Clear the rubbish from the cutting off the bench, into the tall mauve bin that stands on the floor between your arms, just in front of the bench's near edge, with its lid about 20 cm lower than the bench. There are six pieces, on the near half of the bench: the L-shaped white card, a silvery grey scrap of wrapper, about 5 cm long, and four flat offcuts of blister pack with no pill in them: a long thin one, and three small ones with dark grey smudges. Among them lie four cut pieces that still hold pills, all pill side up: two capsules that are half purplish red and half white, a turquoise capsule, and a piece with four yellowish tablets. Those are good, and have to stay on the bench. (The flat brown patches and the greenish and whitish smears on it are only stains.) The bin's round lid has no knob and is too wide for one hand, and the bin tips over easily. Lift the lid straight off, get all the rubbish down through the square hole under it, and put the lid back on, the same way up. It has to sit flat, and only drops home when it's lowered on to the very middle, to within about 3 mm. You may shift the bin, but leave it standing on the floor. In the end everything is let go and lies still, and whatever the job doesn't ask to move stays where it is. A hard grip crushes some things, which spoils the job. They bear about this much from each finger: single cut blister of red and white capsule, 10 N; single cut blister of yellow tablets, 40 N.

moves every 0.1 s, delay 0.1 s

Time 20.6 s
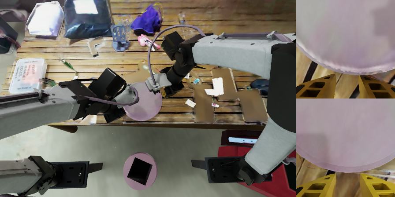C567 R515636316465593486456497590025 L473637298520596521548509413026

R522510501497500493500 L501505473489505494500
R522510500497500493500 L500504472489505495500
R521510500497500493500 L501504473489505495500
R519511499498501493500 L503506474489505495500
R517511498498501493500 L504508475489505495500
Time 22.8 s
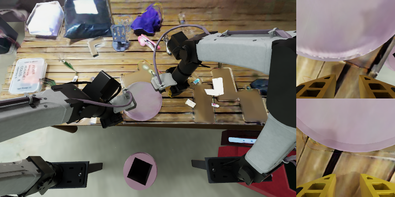C567 R521638317470594484456501590025 L472638291526596511545499411026

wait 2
R503489501 L497493500
R506478503 L495487499
R520468508502503498500 L490475505501498500500
R530457518507506497500 L485467512501496499500
R536458523512509495509 L484471522502492499500
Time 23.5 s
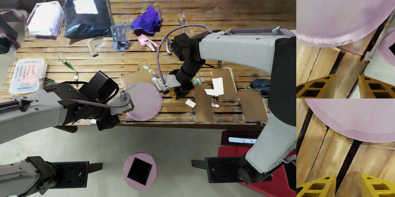C567 R527636313475594476458511590025 L468634288523597508545497411026

R538464525514509493509 L486479529503490498500
R540473520512510491505 L485488527501489500500
R531482513509507492500 L489492521500492500500
R534485510508508492507 L488495522499492500500
R538485507507509491507 L485497524498491501500
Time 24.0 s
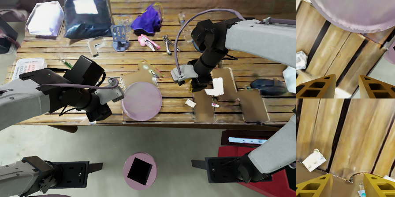C567 R541628319480597487470506595035 L462628294521597510555497417026

R545483507507512489500 L481499526498489502500
R534484507507509491500 L488499521499492501500
R534485507507509491505 L484499523498491502506
R538485506506510490505 L479499526497488503506
R541485506506511489500 L477499529498487503500
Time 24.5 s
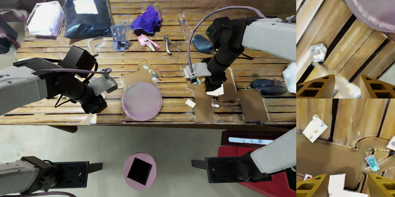C567 R555627321489599492481506598044 L455628301518598509565495424029

R536484506507510490500 L474499532498485503500
R530485506507508491500 L470500534497483503500
R522486504506506493500 L474501530497485503500
R514488504505504495500 L473501531497484504505
R508489503504503497500 L471500532496483504505
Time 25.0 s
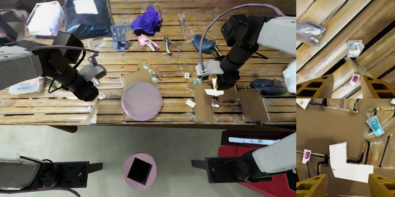C567 R567625322498600496491504599045 L445627310512599507577495436032

R505489502504502498500 L476501527498486503500
R504489503504502498500 L475502527498485503500
R504489503504502498500 L474502527497484503500
R504489503504502498500 L469502532497482504500
R503490503504502499500 L468502531497482504500
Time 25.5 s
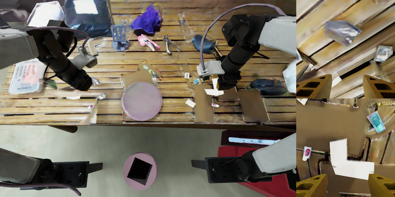C567 R568624322499600496492504600045 L436627320508600504587495450035

R502492503503502499500 L477503523498486503500
R501496502 L480503521498488503506
L481503518497488502506
L480504520498488502500
L483504515499490502500
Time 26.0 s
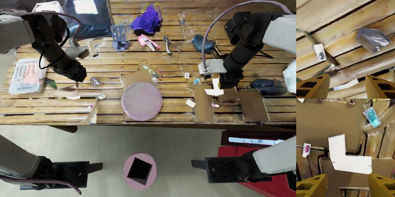C567 R569622322501600499494501600045 L429626327505600502593496463041

L485504513498491502500
L487504512498492502500
L486505514499492502500
L486505512499492502500
L486505511498492502500
